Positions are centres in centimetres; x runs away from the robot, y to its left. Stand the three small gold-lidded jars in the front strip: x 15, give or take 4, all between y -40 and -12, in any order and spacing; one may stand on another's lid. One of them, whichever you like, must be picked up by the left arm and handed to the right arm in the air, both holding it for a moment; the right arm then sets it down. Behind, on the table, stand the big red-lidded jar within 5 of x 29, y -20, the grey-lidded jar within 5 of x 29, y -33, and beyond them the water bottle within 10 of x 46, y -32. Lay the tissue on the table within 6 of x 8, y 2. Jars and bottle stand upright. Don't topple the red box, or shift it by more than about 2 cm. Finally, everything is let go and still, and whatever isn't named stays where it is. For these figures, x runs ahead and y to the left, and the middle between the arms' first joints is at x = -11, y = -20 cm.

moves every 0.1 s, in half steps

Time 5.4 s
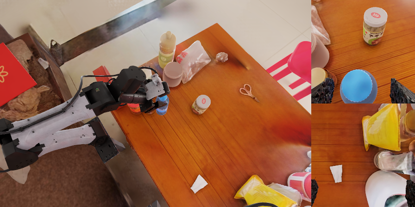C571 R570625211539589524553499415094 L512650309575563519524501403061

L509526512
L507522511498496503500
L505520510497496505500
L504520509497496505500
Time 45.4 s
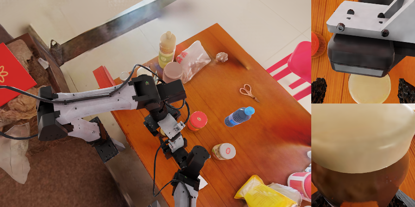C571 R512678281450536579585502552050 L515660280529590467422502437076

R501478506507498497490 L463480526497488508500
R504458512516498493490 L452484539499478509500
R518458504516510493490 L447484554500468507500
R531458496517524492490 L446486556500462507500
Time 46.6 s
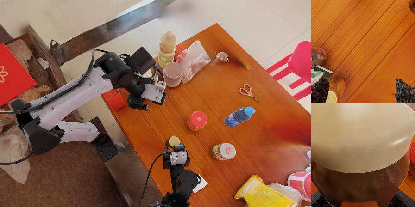C571 R522680270494537593600501507050 L498656307539591489474500404071

R553462483517562496490 L450532561500442512500
R554458482519564495490 L452536562503442511500
R556462478518566494490 L458538568505444508494
R556466474517566496490 L463540571506446506494
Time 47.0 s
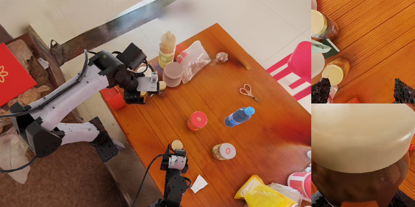C571 R525681266516538591598500482050 L491660316536593498501498400067

R559468473517568496490 L467546569506450506500
R561470470518570497490 L471552566507454504500
R559474466517570496490 L480558547504464505500
R559478461517570496490 L484564533501472506500
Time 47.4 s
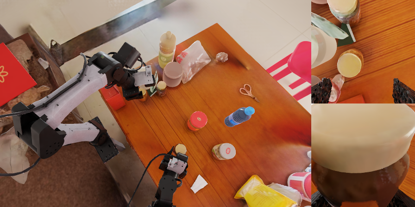C571 R529682263540538584590500457050 L487666323535594506520498402066

R559488459514570497490 L492548521501482506500
R558500456512572496490 L494534517502486504500
R555510454509572496490 L496522518502490504500
R552510457512570496490 L493522515501492506500
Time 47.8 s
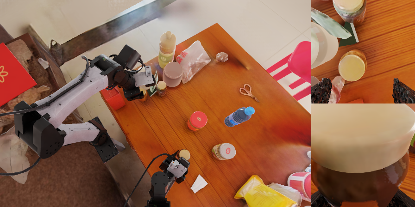C571 R534687257561540569576498434050 L487669324535593508524499403066

R546504467515562495490 L493522512501494506500
R539500479516556493490 L492522509501494506500
R529486492519542493490 L491520506500494504500
R520486498519532493490 L494512506
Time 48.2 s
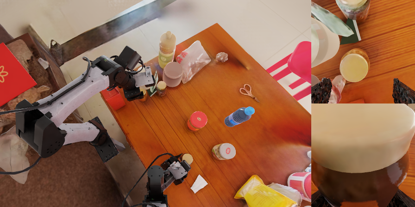C571 R537692253573539556561498421050 L487671325533594508526499404066

R517490499516526493490 L497506505
R513488501513520494490
R512486503511516493490
R511484502510514492490
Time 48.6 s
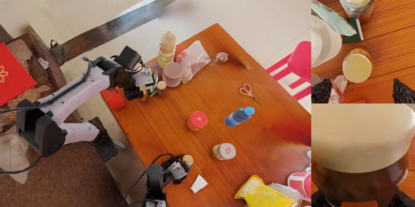C571 R538694253575539553558500418050 L486672325532594509527500404066

R512492500507512493490
R510494499505512491490
R510494499505510491490
R509496496503510492490
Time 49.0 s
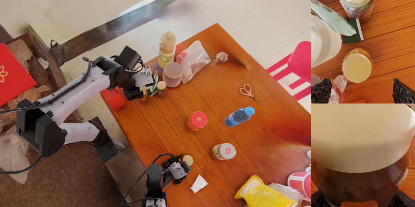C571 R538695253576538553557501418050 L486672325532594509527500404066

R509496496500508493490
R508496495500508493490
R508496495497508493490
R508496495497508493490
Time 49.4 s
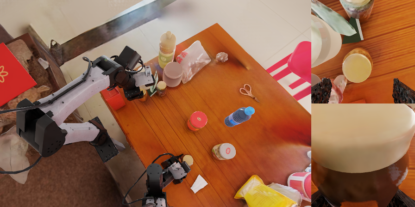C571 R538695253576538553557501418050 L486672325532594509527500404066

R508496495497508493490
R508496495497508493490
R508496495497508493490
R506496494499506494490
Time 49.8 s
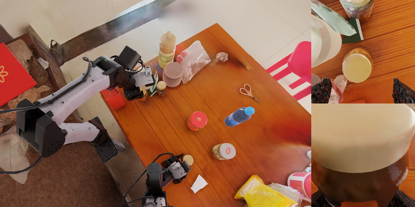C571 R538695253577537551555500417050 L486672325532594509527500404066

R506498494498506496490
R503498495
hold
hold
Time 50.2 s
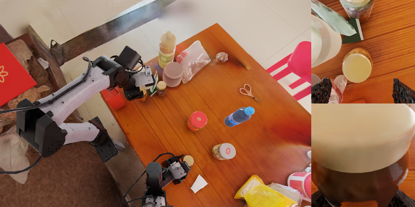C571 R539695252579536549553498415050 L486672325532594509527500404066

hold
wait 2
R499496502 L509516508
L514530516503500499500
L518536520
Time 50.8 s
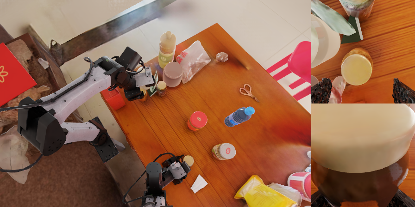C571 R539695252579536549553498415050 L486675325531595508527499404066

L518536520
L518528520508500495500
L516524517507500497500
L514520516505500496500
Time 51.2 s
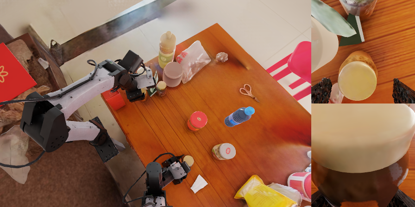C571 R539695252579536549553498415050 L487680326532595508527499404066

L512516515
L510518511
L508518510
L508512510
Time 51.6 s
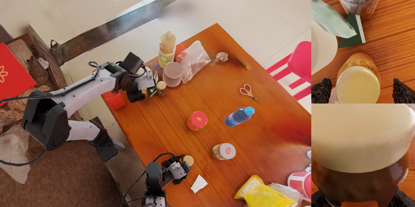C571 R539695252579536549553498415050 L487683327532594508527499404066

R500500500500498500527 L508510510503500499500
R500500500500498500527 L509508508
R500502500500498500519 L507508507
L507506507
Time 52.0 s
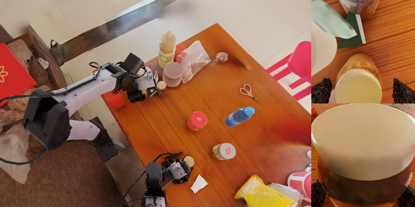C571 R539694252579536549553499415075 L488684327532594508527499404066

R500504500 L507502507
R501506498 L507502507
R499508497 L507502507
R499508497 L507502507
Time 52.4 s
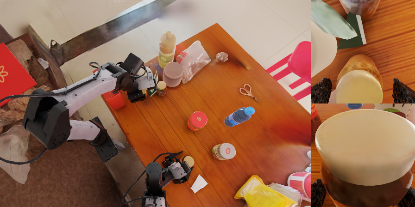C571 R539693253579535550553500415075 L488684327532594508527499404066

R500510496 L506500506
R500510496 L502500504
R500510496
R498510496
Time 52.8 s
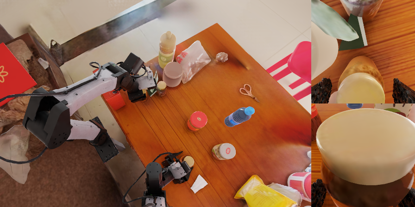C571 R539694253579535550554500416075 L488684327532594509528499404066

R498508496
R499506497
R499504497
hold
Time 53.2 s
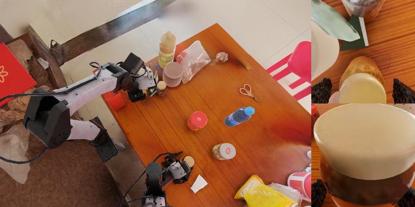C571 R539694253579536550554499416075 L488684328532594509528500404066

hold
hold
L500500500500500500460
L500500500500500500460
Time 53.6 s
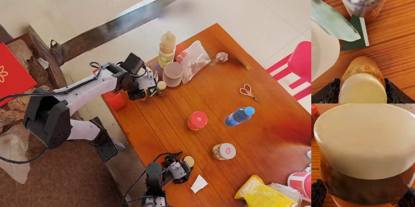C571 R539694253579536550554499416075 L488684328532594510528500404045

L500500500498500499478
L501500498497502501482
L501500498497502501482
L501500498497502501482
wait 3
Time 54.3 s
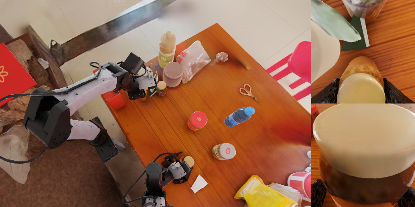C571 R539694253579536550554499416075 L488684328532594510528500404044

hold
hold
L501474498501500498490
L504448500503500495490
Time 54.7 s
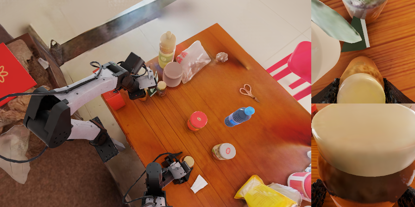C571 R539695252579536550554498416075 L488684328532594509528500404044

L511436493505502496490
L517430484506504494490
L525436464507508493490
L523440448507510493490
